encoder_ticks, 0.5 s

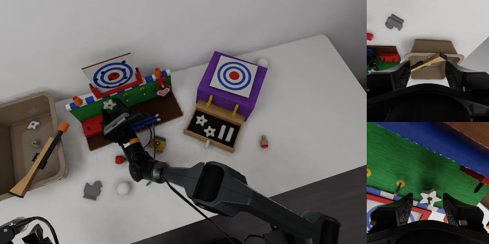R joints 51 155 -108 46 -59 -56, 515 112 98, 98 21 5, -17 90 -40, 54. L joints 13 42 -30 -3 46 2, 199 331 209, 61 12 -79, -17 99 2, 55. Camera 130 -7 767, 37 -11 -92, -30 -96 0
2623,3817,821,2572,1377,1415,54,2199,2520,1704,2018,2572,2075,55

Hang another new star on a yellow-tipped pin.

2636,3799,864,2577,1351,1431,54,2199,2520,1704,2018,2572,2075,56
